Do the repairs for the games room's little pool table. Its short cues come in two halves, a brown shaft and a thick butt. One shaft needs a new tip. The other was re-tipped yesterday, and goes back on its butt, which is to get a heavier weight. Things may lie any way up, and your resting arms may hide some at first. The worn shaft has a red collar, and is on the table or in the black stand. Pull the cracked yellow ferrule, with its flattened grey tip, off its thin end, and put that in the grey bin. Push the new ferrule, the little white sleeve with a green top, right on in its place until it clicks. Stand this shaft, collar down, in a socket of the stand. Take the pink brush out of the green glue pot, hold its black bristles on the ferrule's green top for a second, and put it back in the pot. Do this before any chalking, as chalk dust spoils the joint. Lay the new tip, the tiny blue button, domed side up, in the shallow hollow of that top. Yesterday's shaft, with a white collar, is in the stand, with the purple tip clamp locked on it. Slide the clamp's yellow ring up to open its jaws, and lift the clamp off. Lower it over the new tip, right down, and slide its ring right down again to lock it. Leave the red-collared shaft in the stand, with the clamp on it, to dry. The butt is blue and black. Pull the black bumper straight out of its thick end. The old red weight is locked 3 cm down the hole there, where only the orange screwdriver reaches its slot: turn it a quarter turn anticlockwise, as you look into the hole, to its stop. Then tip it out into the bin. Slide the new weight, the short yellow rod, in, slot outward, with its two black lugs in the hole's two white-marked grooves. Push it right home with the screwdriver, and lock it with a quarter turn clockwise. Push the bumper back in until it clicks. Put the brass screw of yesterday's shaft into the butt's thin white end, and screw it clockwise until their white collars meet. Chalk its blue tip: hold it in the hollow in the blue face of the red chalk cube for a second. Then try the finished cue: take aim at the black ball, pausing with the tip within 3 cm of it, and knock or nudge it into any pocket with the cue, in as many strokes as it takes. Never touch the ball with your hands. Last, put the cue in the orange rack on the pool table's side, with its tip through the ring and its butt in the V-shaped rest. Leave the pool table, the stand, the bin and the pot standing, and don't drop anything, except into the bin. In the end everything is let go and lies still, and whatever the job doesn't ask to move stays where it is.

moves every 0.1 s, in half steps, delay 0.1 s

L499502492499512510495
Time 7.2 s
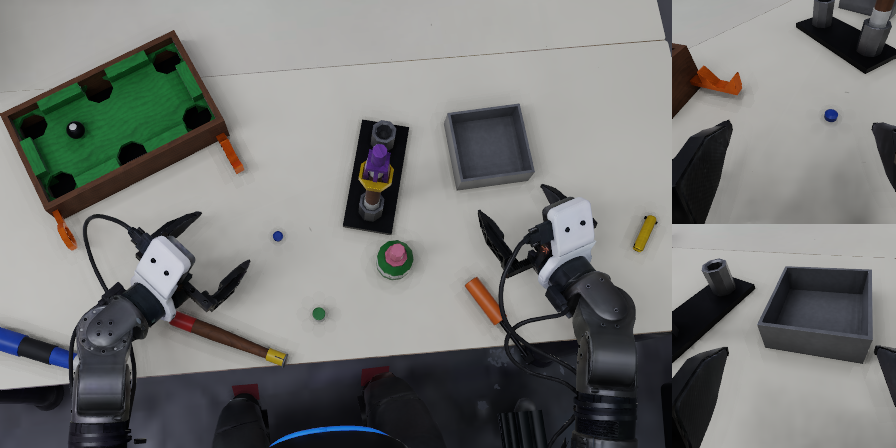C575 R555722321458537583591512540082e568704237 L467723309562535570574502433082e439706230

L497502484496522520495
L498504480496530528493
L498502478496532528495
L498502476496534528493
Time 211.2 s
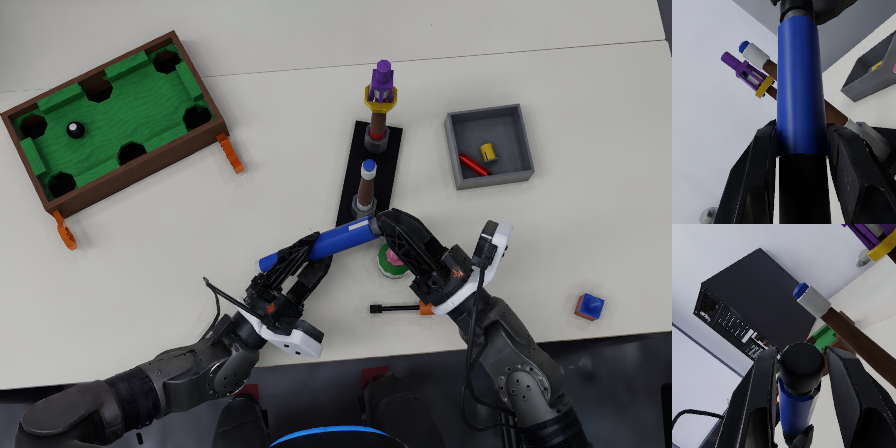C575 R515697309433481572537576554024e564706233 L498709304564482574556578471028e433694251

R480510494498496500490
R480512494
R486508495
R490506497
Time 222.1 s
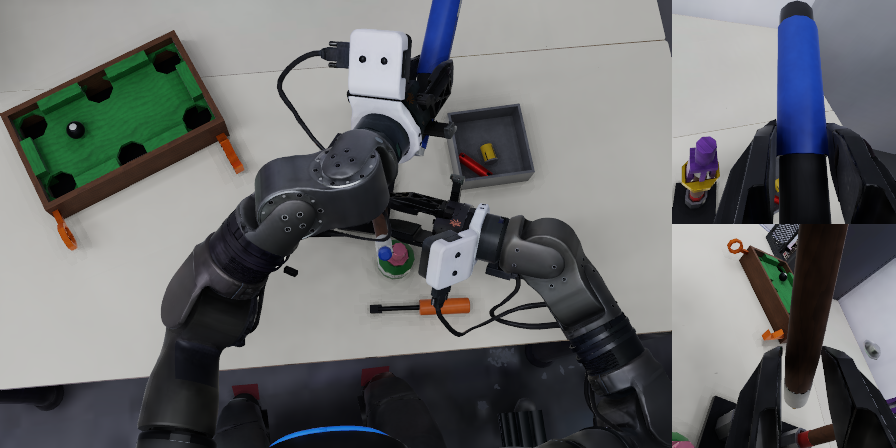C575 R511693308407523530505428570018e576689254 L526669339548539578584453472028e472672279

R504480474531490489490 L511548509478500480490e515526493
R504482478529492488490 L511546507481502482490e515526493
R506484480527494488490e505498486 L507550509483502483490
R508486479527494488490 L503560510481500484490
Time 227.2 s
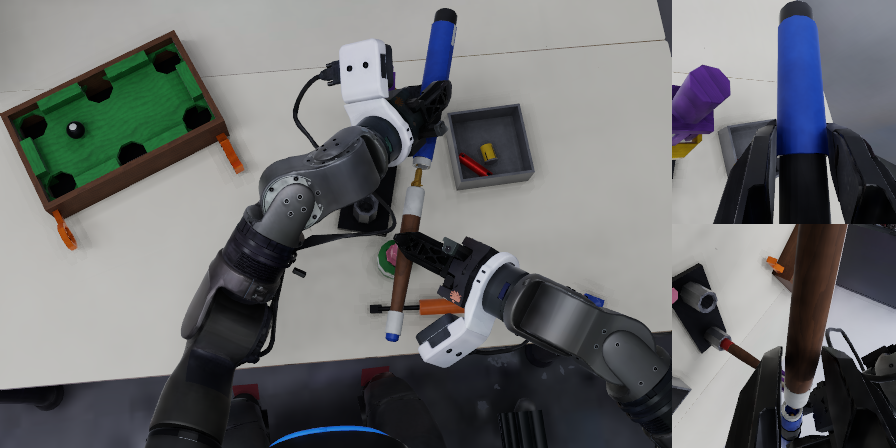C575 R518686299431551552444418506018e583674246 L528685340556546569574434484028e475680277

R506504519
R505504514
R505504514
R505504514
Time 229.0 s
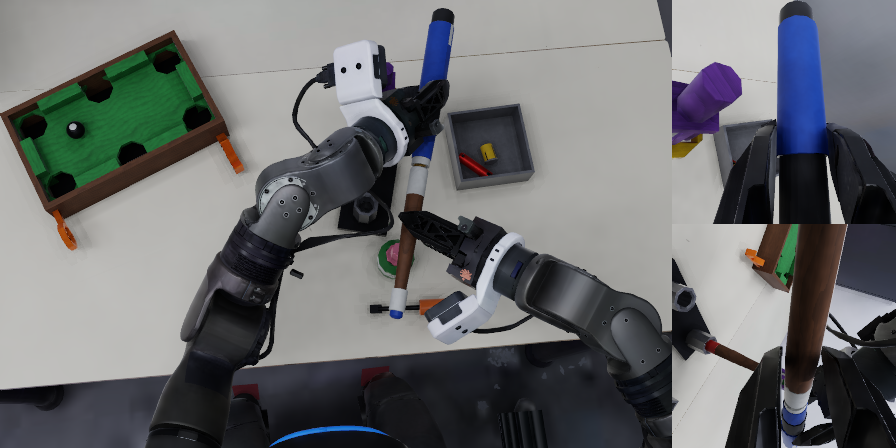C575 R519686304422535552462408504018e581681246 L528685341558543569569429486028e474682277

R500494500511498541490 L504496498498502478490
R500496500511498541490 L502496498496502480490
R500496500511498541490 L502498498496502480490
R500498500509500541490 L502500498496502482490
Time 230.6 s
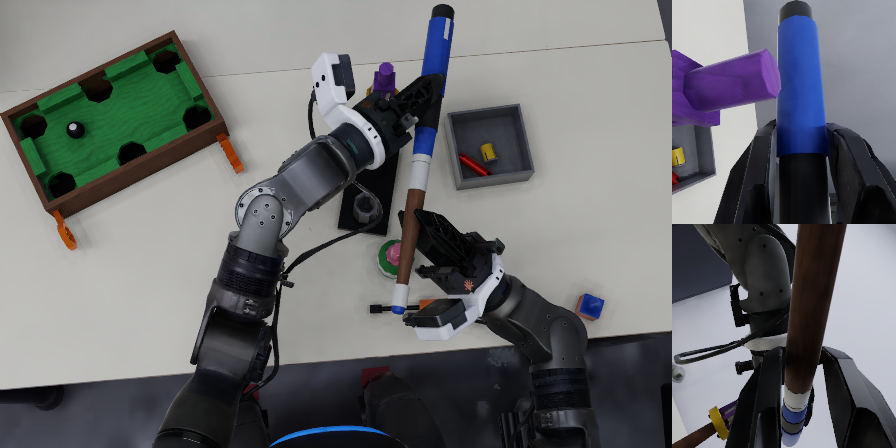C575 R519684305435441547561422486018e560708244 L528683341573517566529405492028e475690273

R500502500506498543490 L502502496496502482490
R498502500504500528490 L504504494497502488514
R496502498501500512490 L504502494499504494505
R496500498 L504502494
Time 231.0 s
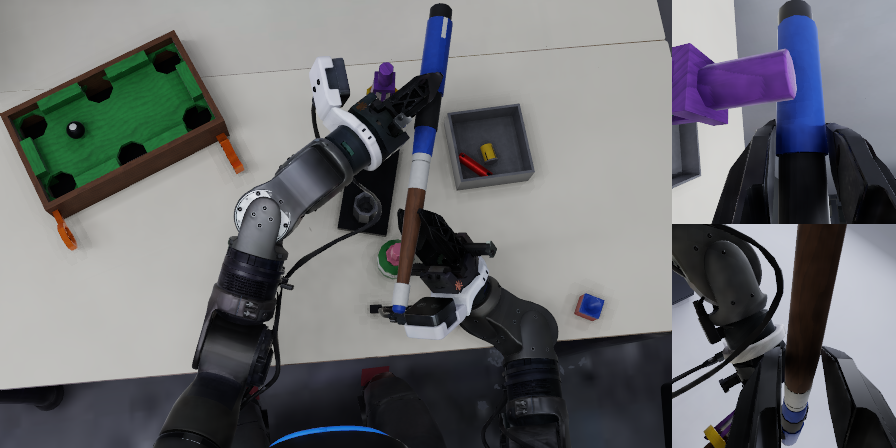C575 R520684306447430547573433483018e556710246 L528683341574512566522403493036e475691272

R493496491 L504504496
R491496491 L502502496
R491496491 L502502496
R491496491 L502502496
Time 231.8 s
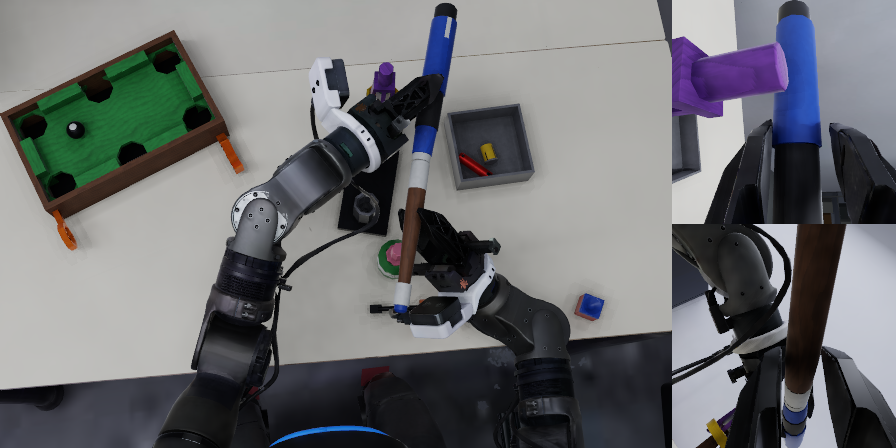C575 R520683305434439543563424488018e561707246 L527682340574515566525404493033e475691272

R501478488499480464490 L478480496499494512500e510498499
R503478490501480464490 L476478496497494512500e512496501
R503476490501480464490 L472478498497492514500
R505478490499480464490 L474480494495494516500
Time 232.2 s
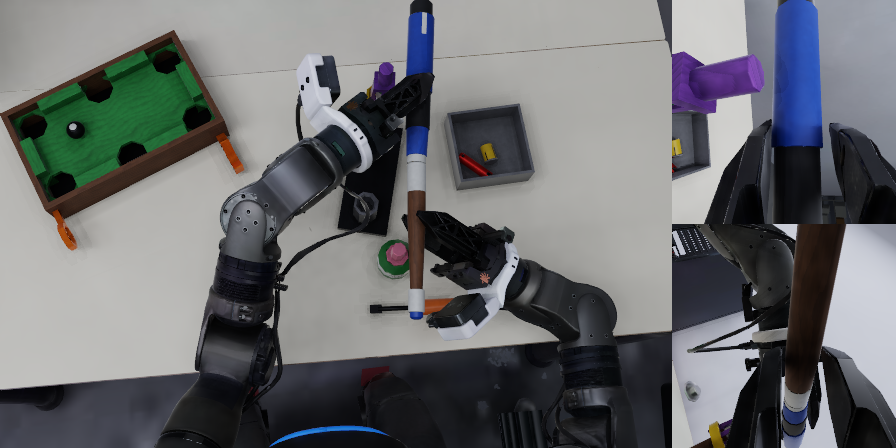C575 R520681303416457534544410495018e570699249 L523679339571521567533406495033e475691272

R507476493499482464490 L476482494491492513500
R506474495499482466490 L478482494489494511500
R508474495497484464490 L476482494487494511500
R508476495497484464490 L479484492485496511500
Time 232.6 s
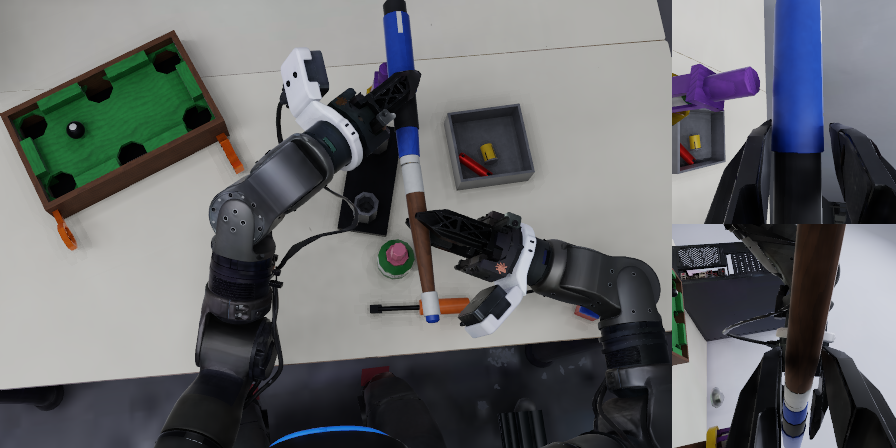C575 R520677301405480523520402499018e577687254 L519677338566531568540408503033e476689273

R508478497497486470490 L481488492485496509500e520480506
R508480499498488474490 L482490494485496507500e522482504
R510482501498490476490 L482492496487496507500
R510488505499496484490 L488496497493498507467
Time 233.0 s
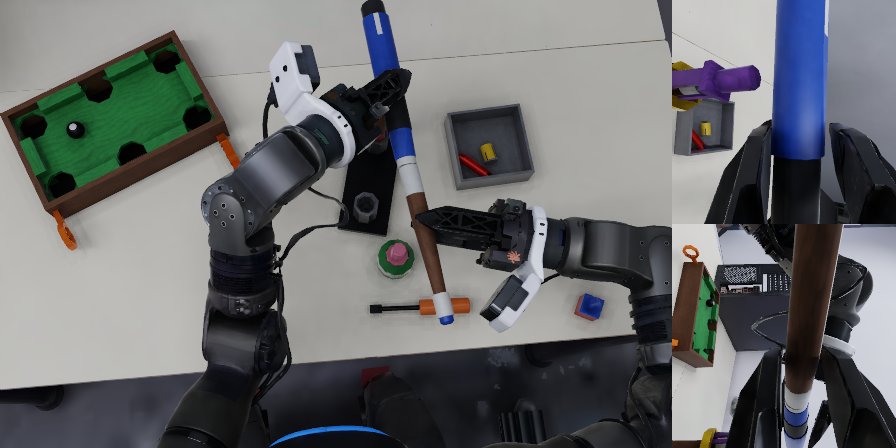C575 R520674300401499513501400500018e579677258 L517674337564539566544411511033e478686274

R510494505499500494490 L494502499496498504467
R510500505 L498502500498498502473
R510500505 L498498502500498500473
R508498505 L498498502500498500473
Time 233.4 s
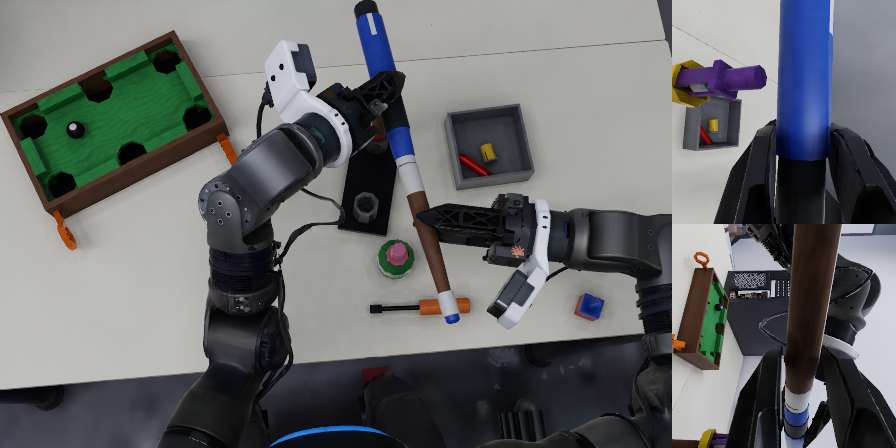C575 R520674300401501512499400502018e579675259 L516675336563542566545412513027e478686274

R507496507497504514490 L498496502505498484490
R505496506493504530490 L498494502509498469490
R505494506490504541490 L498492502512498459490
R506492504492504542490 L500488502514498457490e518530477
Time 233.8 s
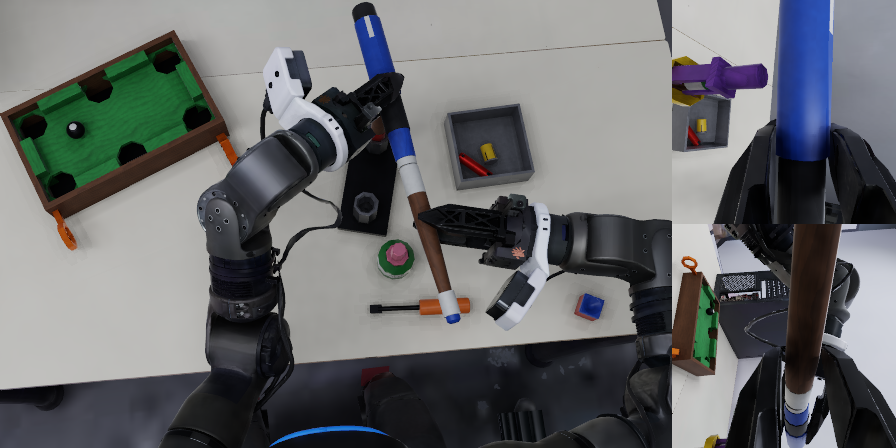C575 R520674300402487513513401507018e577679259 L516675336567531567532406511027e479689272

R506490504492504542490 L502486500514500455490e522526476
R506492504492504542490 L496488502514498457490
R504496504490502541490 L498490500514498459490
R504494502492502543490 L500490500514498457490
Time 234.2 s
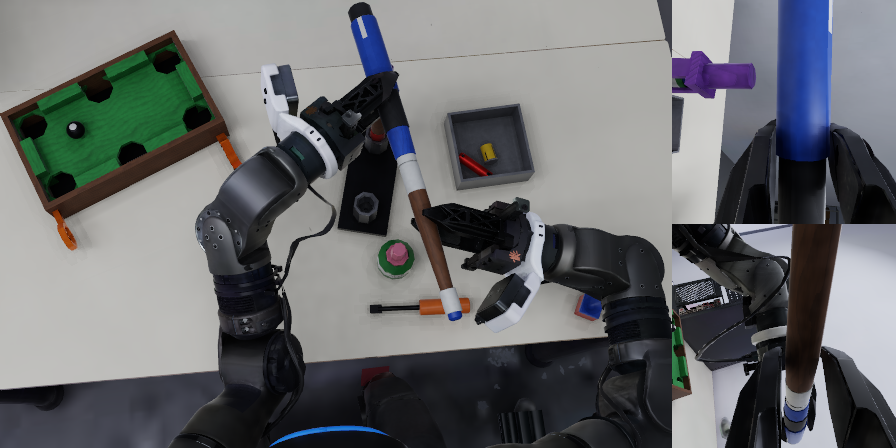C575 R520674301408465516537408513018e574688258 L515675337572508569506400505027e481694269

R506490501495502530490e486526497 L502488500511500471490e505514486
R504492500499502514490e496508498 L504490498505502484490e498506496
R504494500e504496498 L506496499e492504499
R502494500e500500500 L506496499e488506499
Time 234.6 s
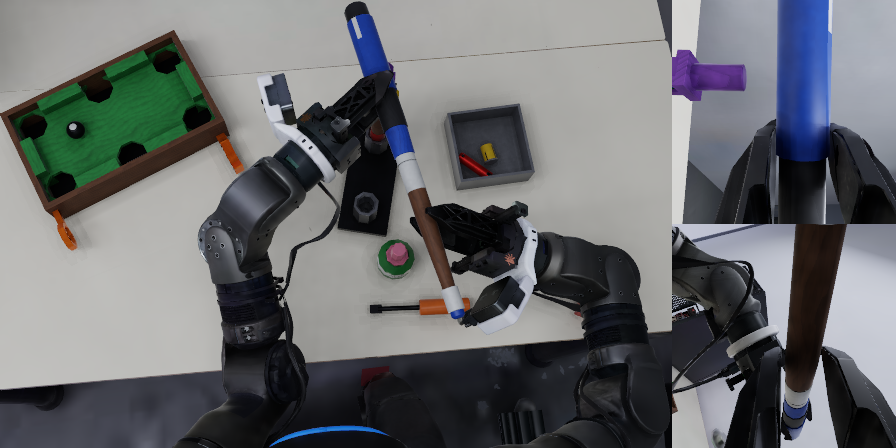C575 R521673301413454518548414514018e572692258 L515673337572496570494400501027e481696267

R502494500e500500500 L506496499e488506499
R504494500498500520490 L506496499504500480490
R502494500498500518490e490516497 L504496498504500482490e499510492
R502498500499502512490e494510497 L504500498503500490490e494508496
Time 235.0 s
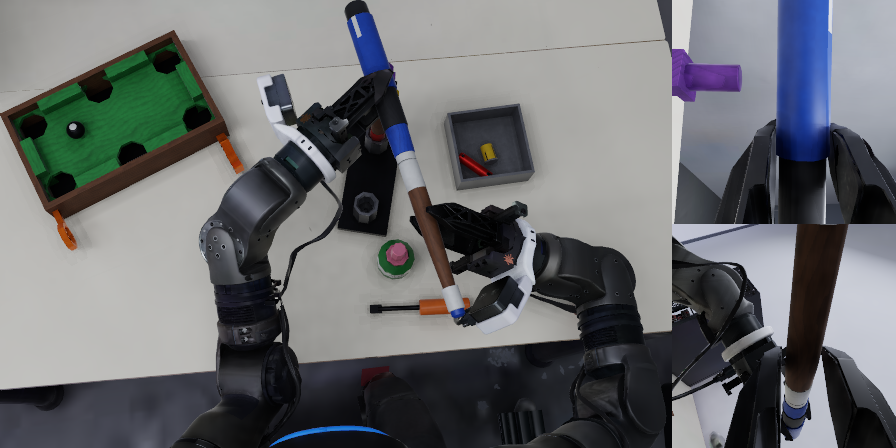C575 R521672301417448518555418515018e572693257 L515673337571490570487401499027e480697266

Re502498498 L506500499e488504499
Re500500498 Le484506501
R500498500497500514490 L502502498503502484490
R500500500497500514490e488516497 L502502498501502484490e493510493
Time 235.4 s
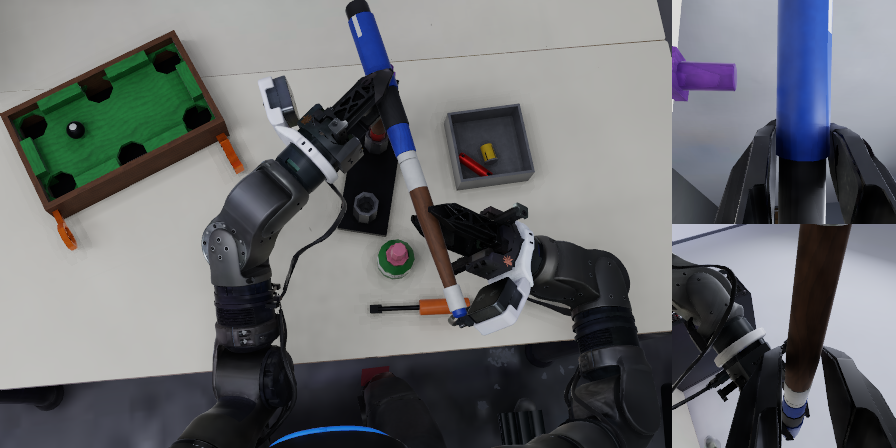C575 R521672301418446519557419515018e571695257 L515672337571487570484401497027e479698266

R500498500497500512490e492512499 L502502498501500490490e490508495
R502496500e498504500 L504498498e488504499
R502496500496500518490 L502498498506500482490
R502496500496500518490e486516497 L502496498505502484490e492508495
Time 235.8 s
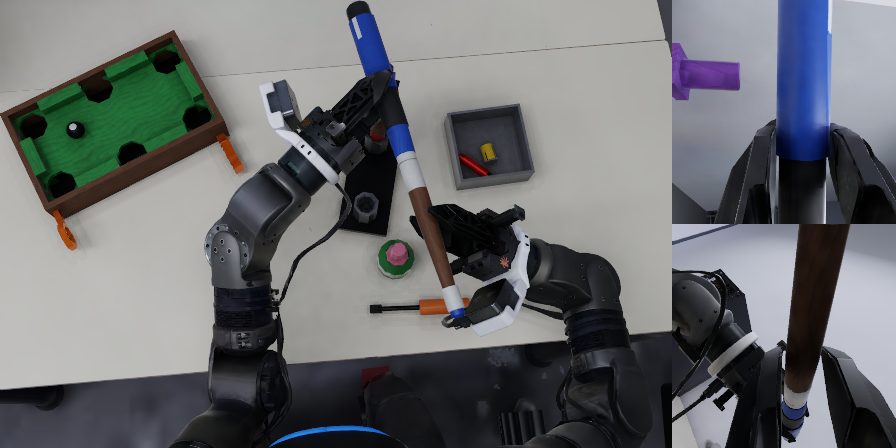C575 R521672301421442520561423517018e569697257 L515673337569481570478403496027e477700265

R502496500494500528490 L500498498506502472490
R504496500496500520490e484518497 L502498496504502480490e495506494
R504496500493502530490 L500500498506500472490
R504496500496502520490e484516497 L502500498504500482490e494506496
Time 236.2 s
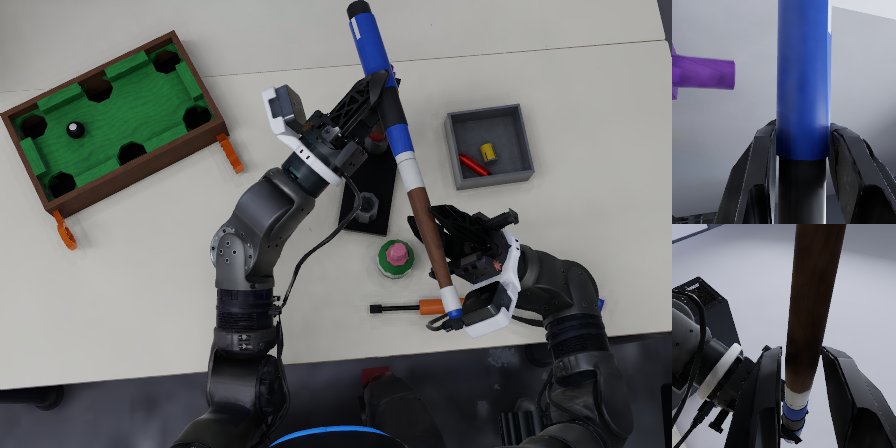C575 R521672301430432522571432519019e566700256 L515672337566470569464407493027e477701264

R502498502494502528490 L500500500506500474490
R502496502496500518490e484512499 L500500498504500482490e496504498
R502498502494500528490 L498504500504500474490
R504496500493502536490 L500500498509500467490
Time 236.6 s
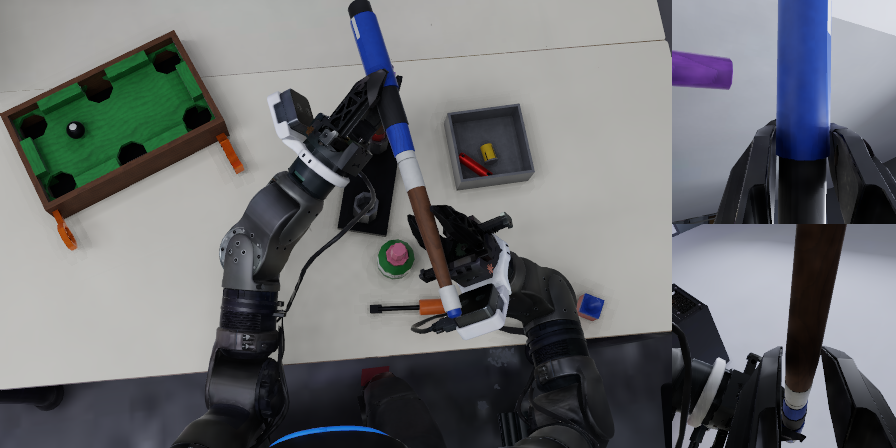C575 R521672301439425525579442521018e561704255 L515672337561459568453413490027e477701264

R506496503490502545490 L498500498510500459490
R506496503490502545490 L500500498510500459490
R504496500493500530490 L502502496508500475490
R502500500497500514490 L504506496503502490490
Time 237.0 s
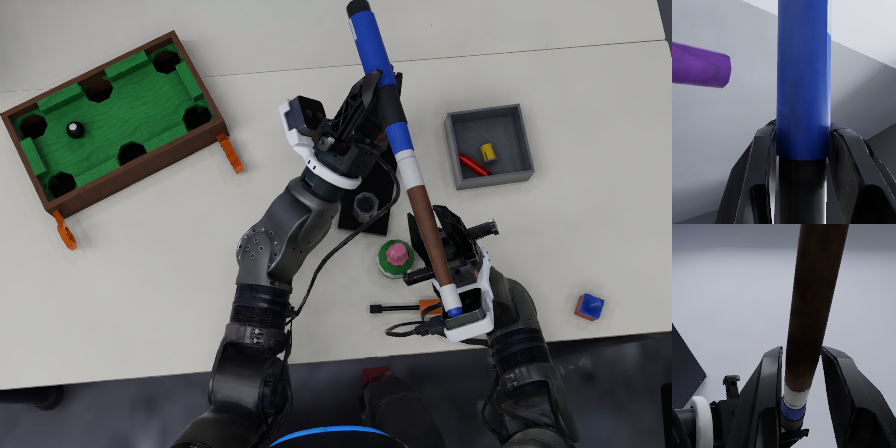C575 R522672302459414530591465523018e555708254 L515671337548442566433427485027e478700264

L504504496
R502496500 L504502496
R502496500 L504502496
R502496500 L504502496
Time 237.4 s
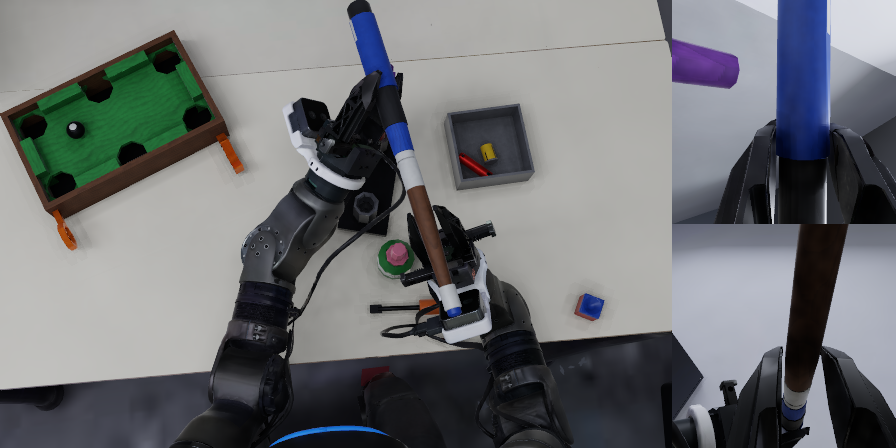C575 R522672302459414531591465523018e554709254 L515672337547442566432428485027e478700265

R502496500 L502502496
R502496500 L502502498
hold
hold
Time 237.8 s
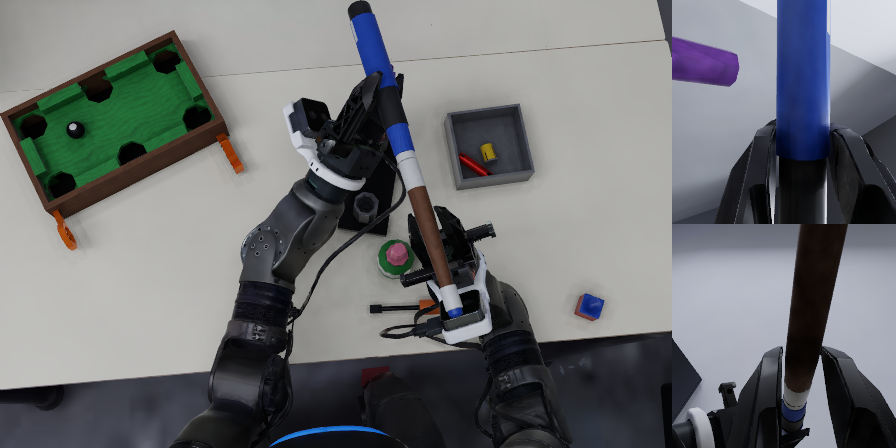C575 R522672302460413530591466524018e554709254 L515671337548441565432428485027e478700265

hold
R500498502500502500518
R500498502500502500518
R500500500500500498514
R494502496 L498502504
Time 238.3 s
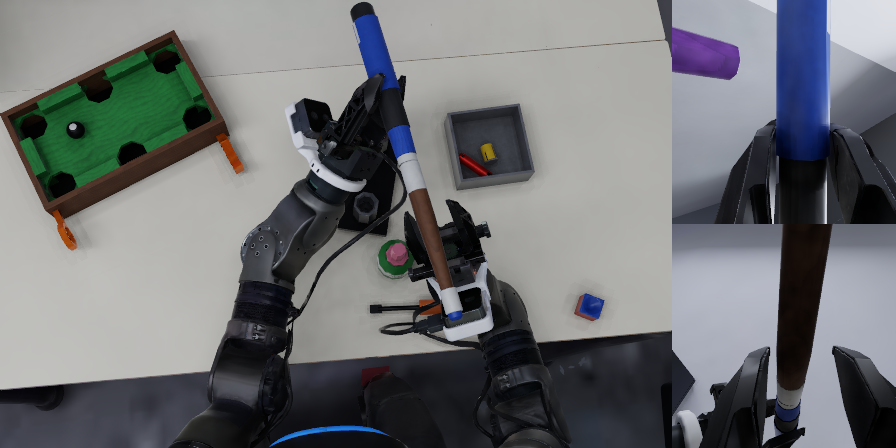C575 R523671302463413531592468522034e554709254 L515671336549441564432428485027e478700265

R494504496 L498502504
R494504497
R496502498
R507524493
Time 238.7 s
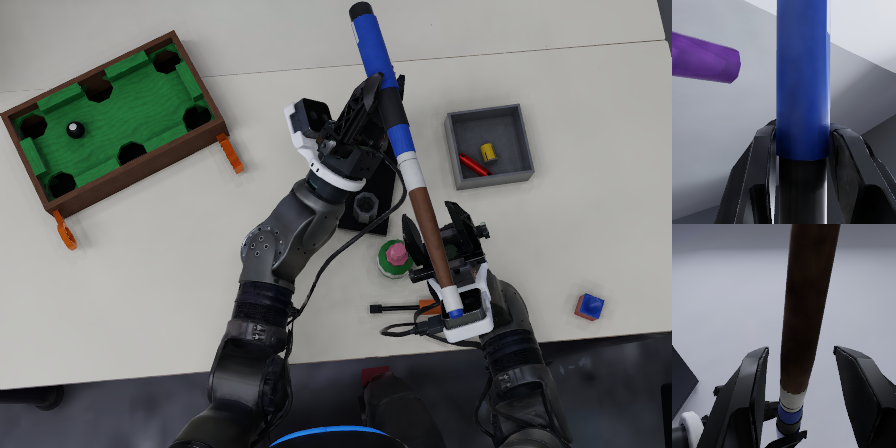C575 R522671302461413530592467523034e554709254 L515672337548441565432428485027e478700265

R517546485
R525554484494504501500
R523552484488504501500
R521538490476508502500
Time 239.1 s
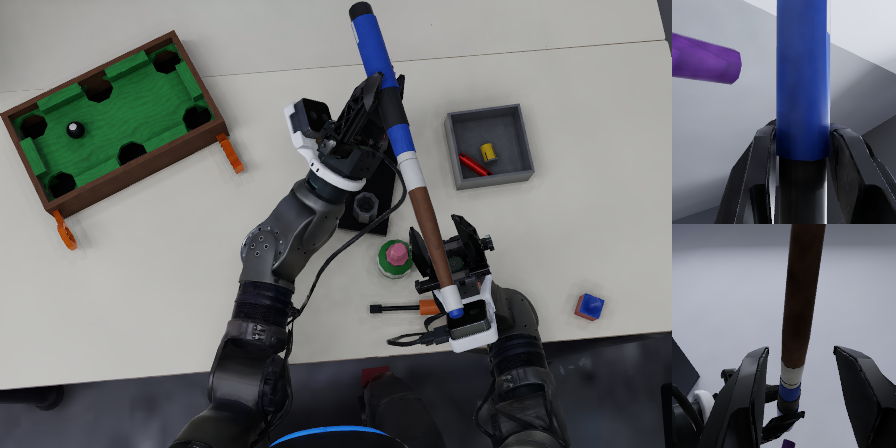C575 R526678299463414534592469522034e556709251 L515672337548441565432428485027e478700265

R517526493466512503500
R518514498459516509500
R518510502459516511500
R520512502459516511500
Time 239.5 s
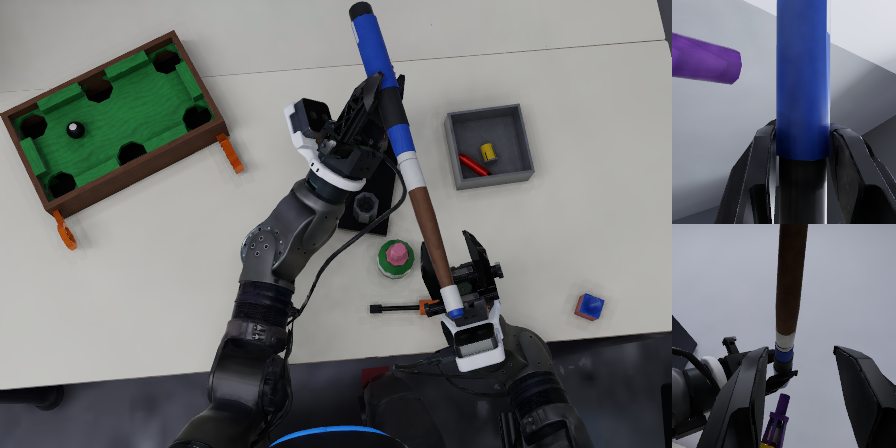C575 R529683298467423555594474522034e562707241 L515672337548441565432428485027e478700265

R522514500459518511500
R522516498459518509500
R522518496459518507500
R525520494459516507505
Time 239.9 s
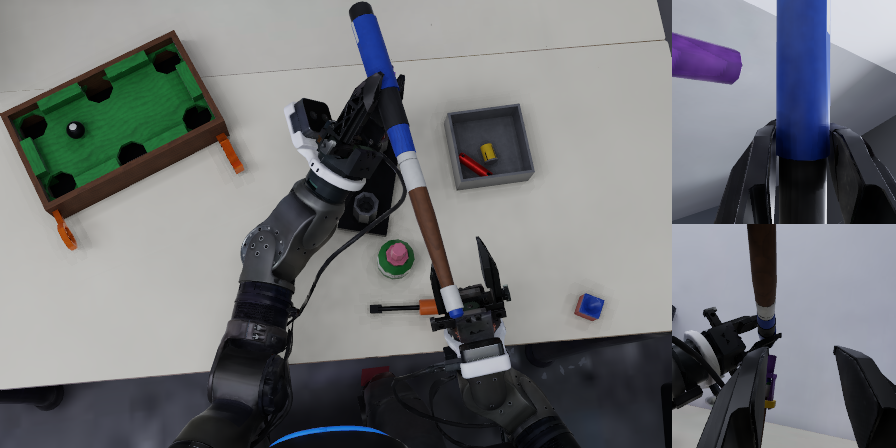C575 R533686298477439576597484516034e566704230 L515672337548441565432428485027e478700265

R525520492459516507505
R527522492459516507500
R527524490459518507500
R529526488459518507500
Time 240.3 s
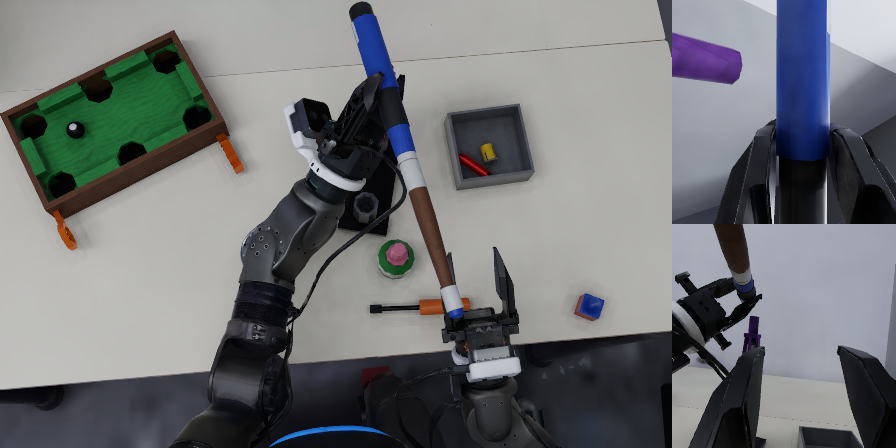C575 R538691296487459590599491510039e569699221 L515672337548441565432428485027e478700265

R529526486459518507500
R533528485459518507500
R536530483459518505500
R538534481459518505500
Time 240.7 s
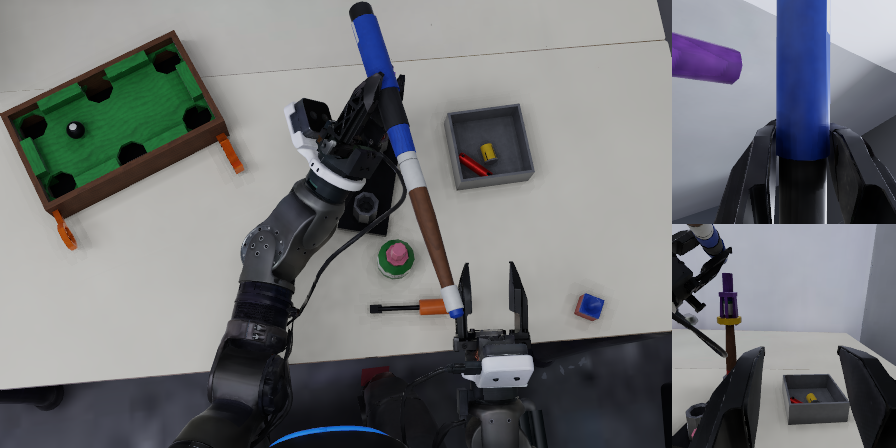C575 R543696294499483598600496501039e571692215 L515672337548441565432428485027e478700265

R540534479459518505500
R544538478459520505506
R546540478459520505506
R550546474459520505505
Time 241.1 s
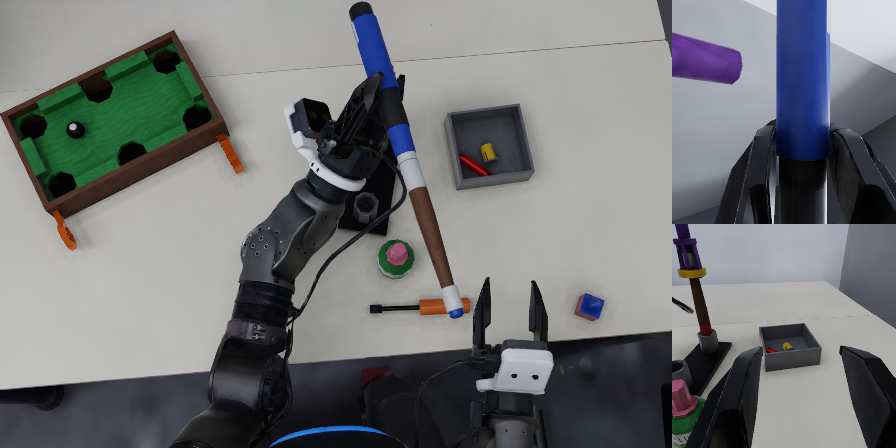C575 R550703291510508599599499490044e574685211 L515672337548441565432428485027e478700265

R555550473459520507500
R559554473463520505500
R560554475467520505500
R552546480474516504500
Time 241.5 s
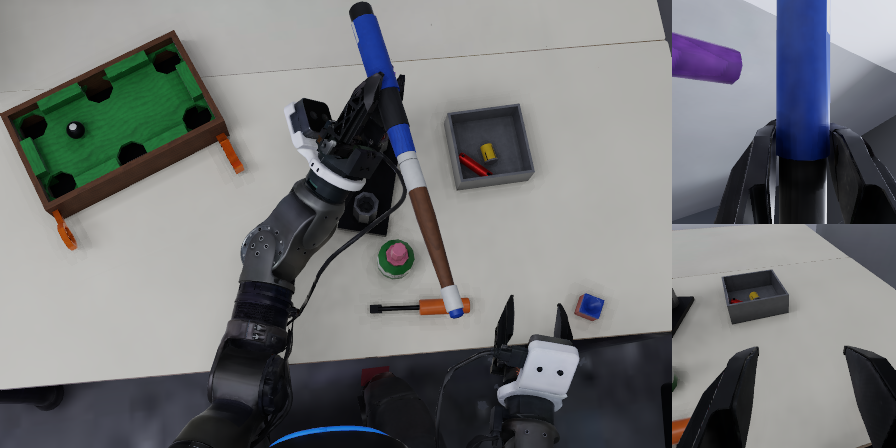C575 R560713286520531593598499479046e576679210 L515672337548441565432428485027e478700265

R554548483478514502500e511480509
R558554483480514502500
R562558483482516502500
R545540486486512503500
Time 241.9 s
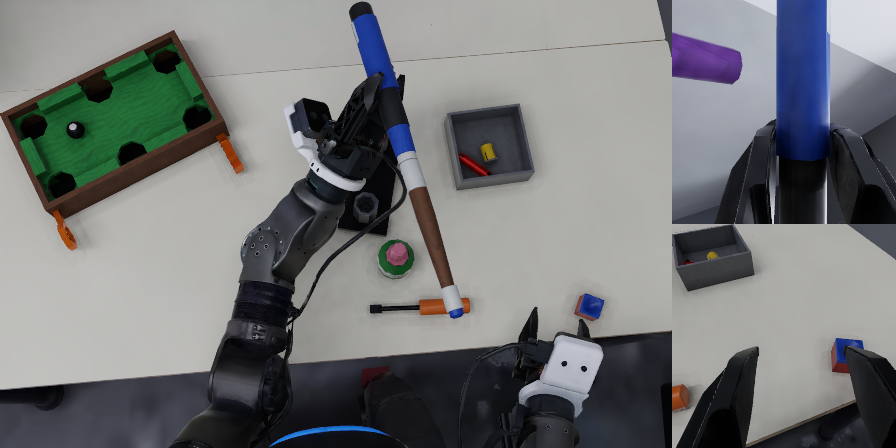C575 R568722284526543586596499471046e577677212 L515672337548441565432428485027e478700265

R539532493490510501500
R534530497492508501500
R534530499494506499500
R532526497494506499500
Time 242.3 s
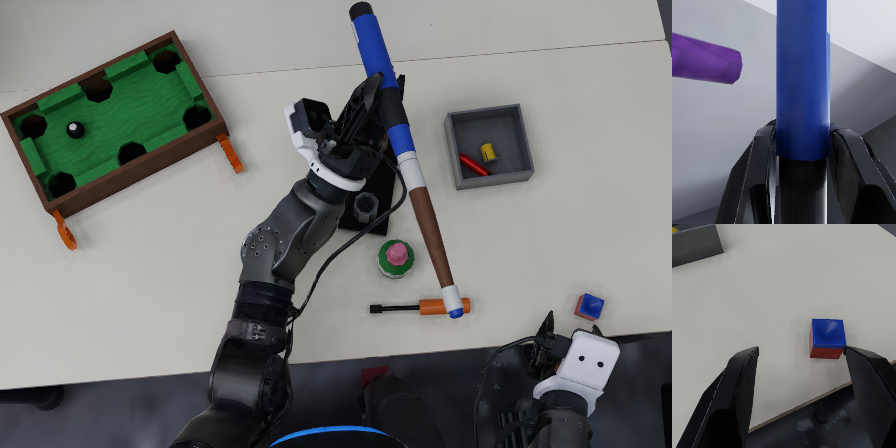C575 R573727284529548583595500467046e578678213 L515672337548441565432428485027e478700265

R528520496496506500500
R524516496496506500500
R520514496
R520514498
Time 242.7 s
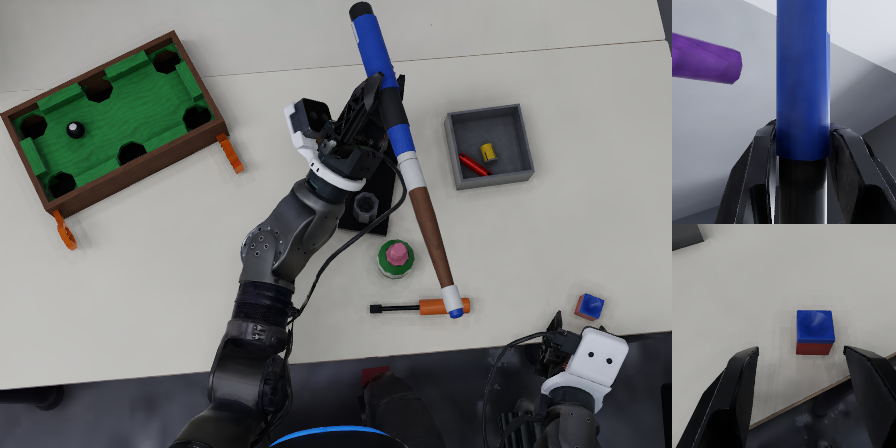C575 R576730285530550582594501465046e577680214 L515672337548441565432428485027e478700265

R520514496496504498500
R521514494496504498500
R515510493
R511506493
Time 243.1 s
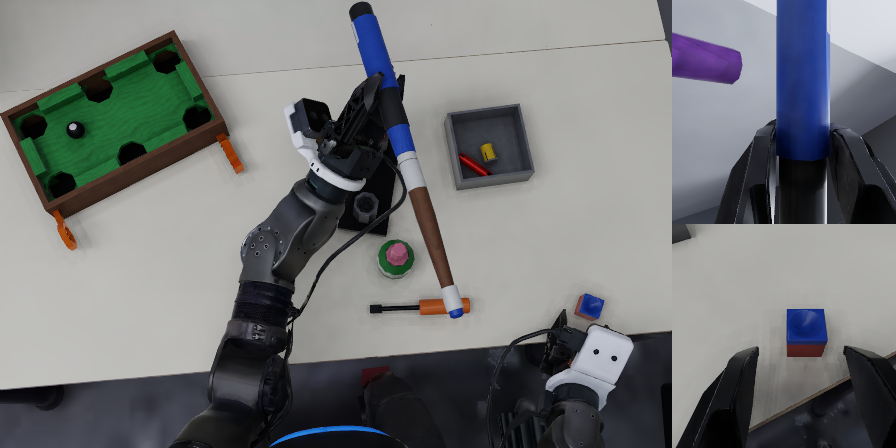C575 R578732285531550581593501464046e577681214 L515672337548441565432428485027e478700265

R507502493
R507502493
R507502493
R507502493
R506502495
R506500497
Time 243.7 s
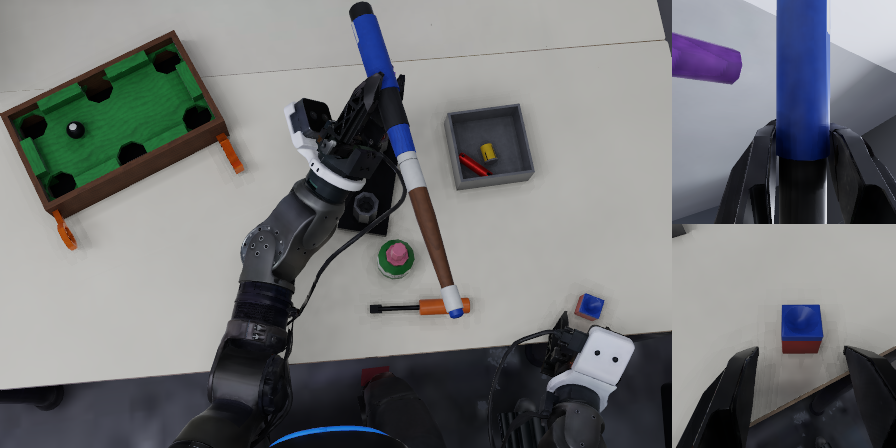C575 R579733285531551580593501463046e577681214 L515672337548441565432428485027e478700265

R504498500
hold
hold
hold
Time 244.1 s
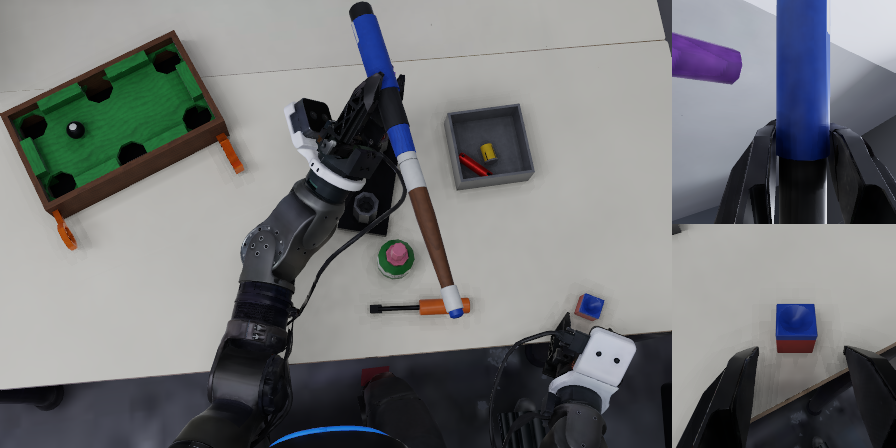C575 R579733284532551580593500463046e577681214 L515672337548441565432428485027e478700265

R503506510
R506512519
R508518523
R508524521
R508526521
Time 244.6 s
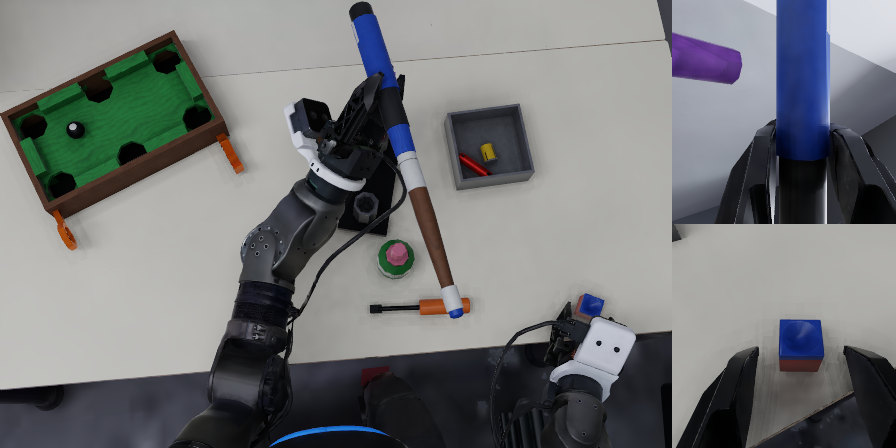C575 R580734289532549581593499464046e577684216 L515672337548441565432428485027e478700265

R508526521498502502500
R507518511500502502460
R504510502498502502460
R500504498498502502468
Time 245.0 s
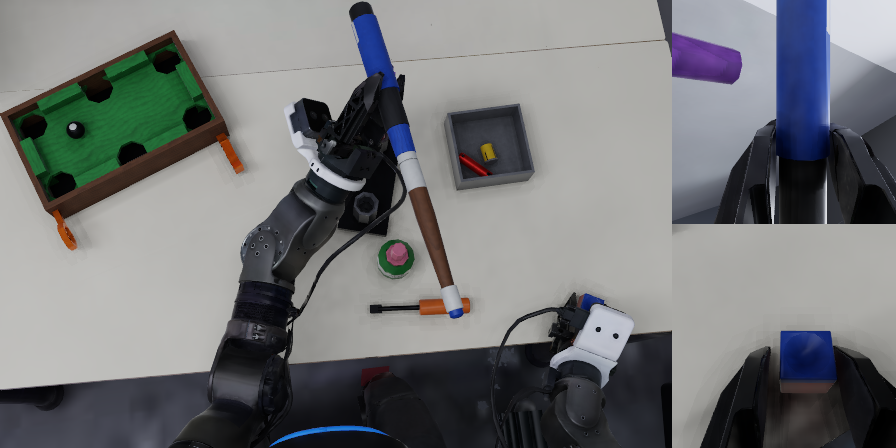C575 R581737292532549581593500463025e577687219 L515672337548441565432428485027e478700265

R500504498500500502476
R498502500500500502476
R500502500500500502476
R500488498 L473504492509500509490
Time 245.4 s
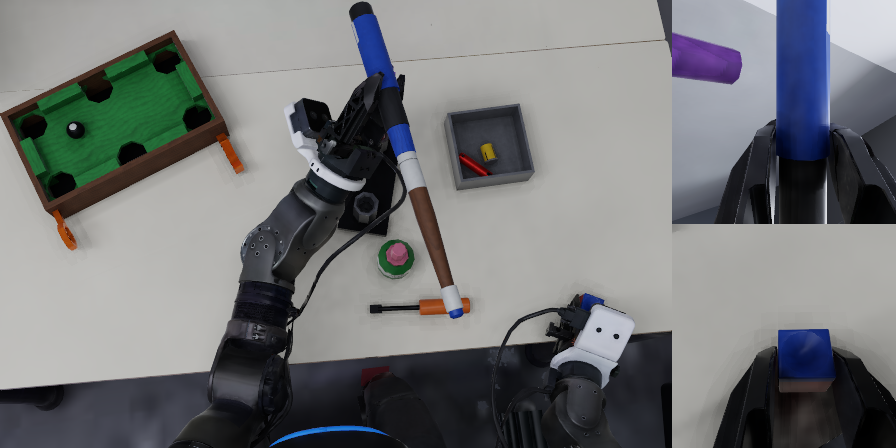C575 R581737292532549581593500463025e577686218 L515672337548441565432428485027e476700265

R498470500 L443506483519500518490
R498464502 L442506479521500518490
R496452506502498502490 L446500477524502520490e465500505
R494446503502494502490 L450496478528504522490e461490513
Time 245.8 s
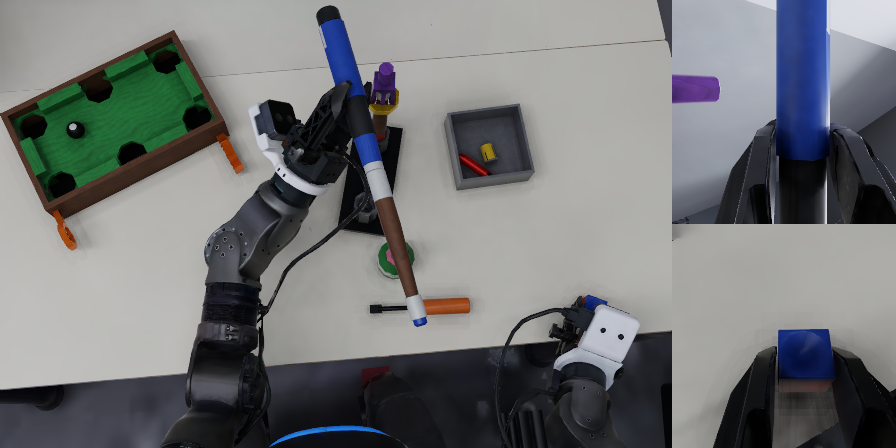C575 R581733291531551580593500464025e579681218 L507673334555441559441423477027e469701265

R476442498501480510490 L447494481532502529490
R460444497501468516490 L455496486530500529490
R438450497502460520490 L479490486530502529490
R422454499504458520490 L491488491530500529490
